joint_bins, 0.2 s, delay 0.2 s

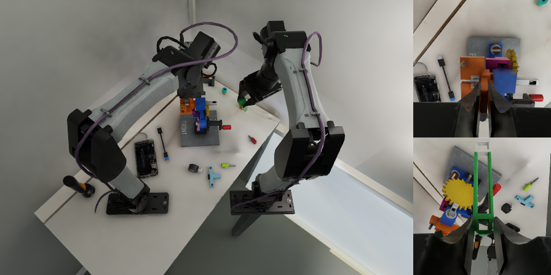R joints 3 84 88 -83 -7 63, 260 -140 221, 19 13 -97, -85 -48 -23, 25. L joints -39 88 86 -61 -23 -36, 294 26 210, 57 3 -82, 4 -100 -1, 8. Camera -192 -8 837, 47 -2 -88, -2 -100 1

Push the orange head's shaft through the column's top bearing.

127 139 126 132 118 148 31 128 128 128 128 128 128 0
